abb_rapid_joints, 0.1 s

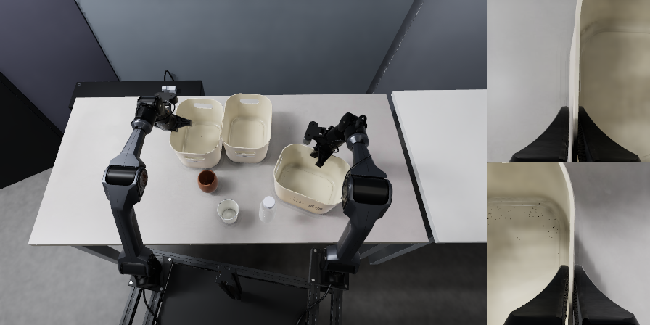R joints -1 107 -77 24 65 -85, 373 -274 122, 9 33 -94, 91 -41 -5, 4. L joints -15 124 -109 -3 63 -1, 494 237 118, 28 -9 -95, -9 -99 6, 4. Camera -139 -33 1045, 46 1 -89, -1 -100 -2
T_ROB_R: MoveAbsJ [-1.4,107.1,-77.3,24.0,64.9,-84.7], vmax, fine, tool0;
T_ROB_R: g_MoveTo 3.6;
T_ROB_L: MoveAbsJ [-14.6,123.9,-108.6,-2.9,63.3,-1.0], vmax, fine, tool0;
T_ROB_L: g_MoveTo 3.7;

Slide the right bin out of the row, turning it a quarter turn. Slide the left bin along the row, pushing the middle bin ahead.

T_ROB_R: MoveAbsJ [-2.2,105.3,-74.4,24.5,65.4,-88.3], vmax, fine, tool0;
T_ROB_R: g_MoveTo 0.0;
T_ROB_L: MoveAbsJ [-16.0,126.1,-112.8,-3.6,64.8,-0.3], vmax, fine, tool0;
T_ROB_L: g_MoveTo 0.0;
